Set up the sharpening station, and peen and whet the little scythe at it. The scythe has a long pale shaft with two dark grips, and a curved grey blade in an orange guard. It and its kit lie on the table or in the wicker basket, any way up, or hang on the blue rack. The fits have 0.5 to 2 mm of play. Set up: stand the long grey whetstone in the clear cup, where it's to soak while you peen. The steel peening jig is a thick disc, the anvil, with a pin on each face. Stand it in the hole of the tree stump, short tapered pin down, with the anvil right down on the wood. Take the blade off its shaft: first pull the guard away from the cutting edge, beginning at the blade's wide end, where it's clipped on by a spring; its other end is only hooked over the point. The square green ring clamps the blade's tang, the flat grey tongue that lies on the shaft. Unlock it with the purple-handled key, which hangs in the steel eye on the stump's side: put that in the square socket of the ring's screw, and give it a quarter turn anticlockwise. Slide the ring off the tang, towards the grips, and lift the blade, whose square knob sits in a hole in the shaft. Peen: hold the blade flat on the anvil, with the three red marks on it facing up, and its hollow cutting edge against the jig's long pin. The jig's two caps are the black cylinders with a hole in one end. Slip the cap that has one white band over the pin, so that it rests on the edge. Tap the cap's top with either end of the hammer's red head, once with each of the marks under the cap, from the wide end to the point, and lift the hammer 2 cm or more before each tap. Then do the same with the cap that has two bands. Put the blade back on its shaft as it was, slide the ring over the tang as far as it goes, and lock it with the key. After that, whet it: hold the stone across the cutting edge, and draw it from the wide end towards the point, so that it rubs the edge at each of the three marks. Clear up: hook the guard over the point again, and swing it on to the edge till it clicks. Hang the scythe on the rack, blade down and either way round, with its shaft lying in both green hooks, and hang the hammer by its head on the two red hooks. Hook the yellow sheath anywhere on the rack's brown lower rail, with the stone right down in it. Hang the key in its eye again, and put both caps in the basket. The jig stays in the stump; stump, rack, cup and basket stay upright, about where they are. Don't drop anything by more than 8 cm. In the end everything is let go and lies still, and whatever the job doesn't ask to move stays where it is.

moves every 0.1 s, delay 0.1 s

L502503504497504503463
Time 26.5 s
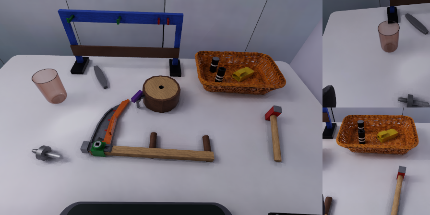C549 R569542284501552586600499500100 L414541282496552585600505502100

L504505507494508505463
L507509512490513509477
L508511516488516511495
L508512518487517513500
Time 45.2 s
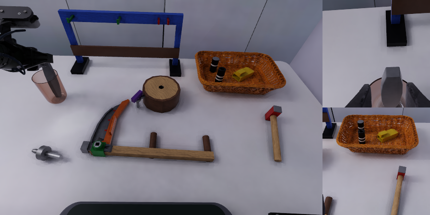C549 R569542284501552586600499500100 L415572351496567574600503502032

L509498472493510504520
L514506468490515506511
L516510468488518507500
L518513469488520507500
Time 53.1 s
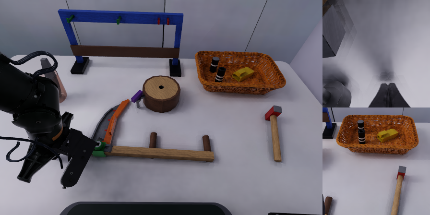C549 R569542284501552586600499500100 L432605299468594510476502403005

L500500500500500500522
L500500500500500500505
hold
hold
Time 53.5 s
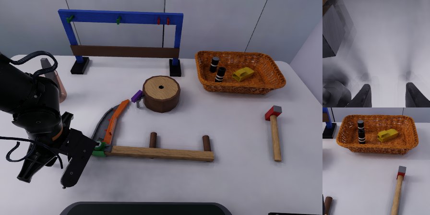C549 R569542284501552586600499500100 L432605299468594510476502403032

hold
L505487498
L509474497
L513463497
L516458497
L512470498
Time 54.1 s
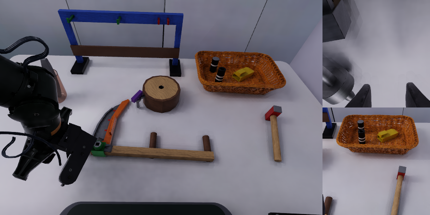C549 R569542284501552586600499500100 L434598299467594510477502403032

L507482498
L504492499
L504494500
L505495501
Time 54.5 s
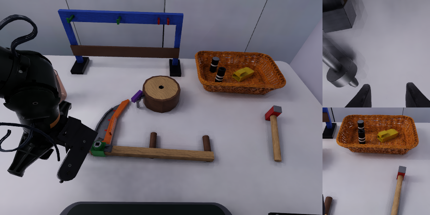C549 R569542284501552586600499500100 L435593298466594509477502403032

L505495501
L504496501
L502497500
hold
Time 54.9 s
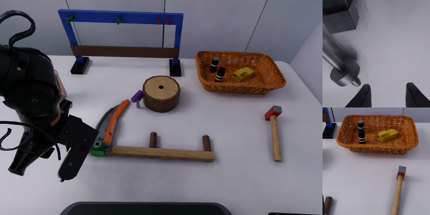C549 R569542284501552586600499500100 L436592298467594510477502403032

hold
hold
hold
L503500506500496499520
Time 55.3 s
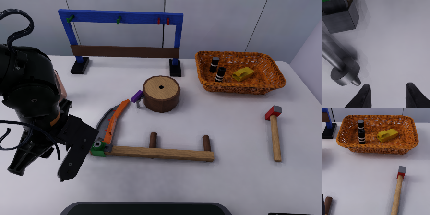C549 R569542284501552586600499500100 L436592298467594510477502403032

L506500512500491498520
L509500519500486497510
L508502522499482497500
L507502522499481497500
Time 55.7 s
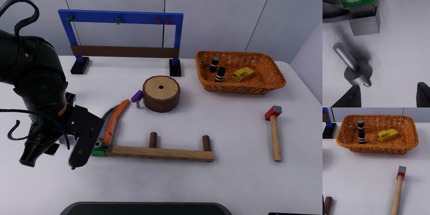C549 R569542284501552586600499500100 L439591302470595509485504401051

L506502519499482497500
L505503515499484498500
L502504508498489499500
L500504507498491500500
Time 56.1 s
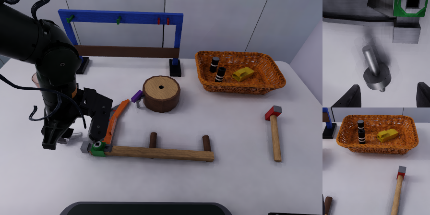C549 R569542284501552586600499500100 L442591309473596504501504400051

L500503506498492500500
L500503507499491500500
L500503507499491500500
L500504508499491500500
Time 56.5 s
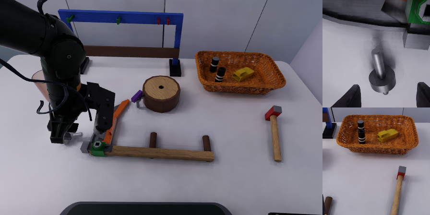C549 R569542284501552586600499500100 L444591311474596501508504400051

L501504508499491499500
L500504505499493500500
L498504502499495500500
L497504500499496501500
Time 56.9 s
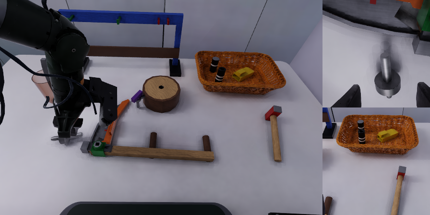C549 R569542284501552586600499500100 L445591313475597500514503401051

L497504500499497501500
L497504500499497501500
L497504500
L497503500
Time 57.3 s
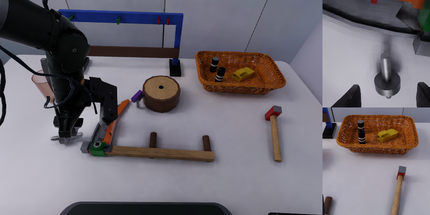C549 R569542284501552586600499500100 L444591313475597499516503401051

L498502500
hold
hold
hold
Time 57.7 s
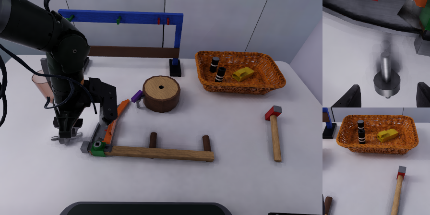C549 R569542284501552586600499500100 L444592313474597498517503402051

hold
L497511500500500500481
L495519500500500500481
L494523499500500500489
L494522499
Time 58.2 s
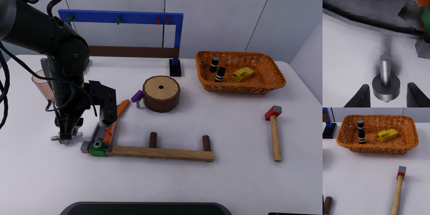C549 R569542284501552586600499500100 L443595313474597497519502402033

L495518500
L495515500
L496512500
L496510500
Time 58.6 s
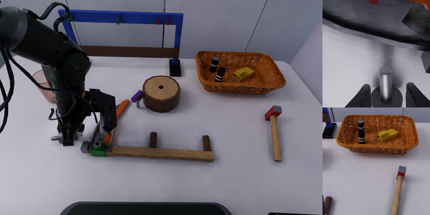C549 R569542284501552586600499500100 L442600313475597497519502402032

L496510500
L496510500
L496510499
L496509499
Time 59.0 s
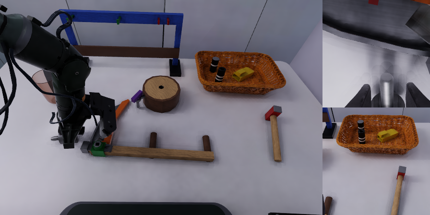C549 R569542284501552586600499500100 L441603313475597497519502402032

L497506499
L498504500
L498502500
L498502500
